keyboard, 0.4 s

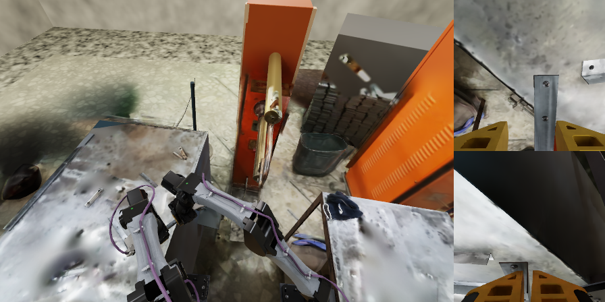R -172 781 313, -33 93 -14, 65 12 -75, 2. L -234 768 256, -3 99 12, -64 -11 76, 26. Camera 852, 1 76 65, 100 -2 0

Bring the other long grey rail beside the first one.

R> x2 L> d1 f9 l1
